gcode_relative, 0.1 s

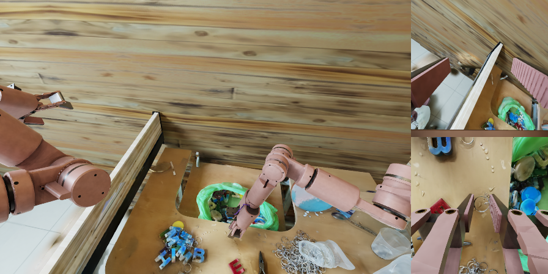R 398 -97 61, 3 23 -97, 98 -20 -1, 23. L 527 407 462, 79 -1 -62, 28 -88 37, 81. Base. Camera 57 0 743, 79 -1 -61, -1 -100 0

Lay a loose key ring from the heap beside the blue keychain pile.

T1 G91 G1 X9.9 Y28.0 Z-0.8 A3.1 B2.8 C-8.3 S16.2
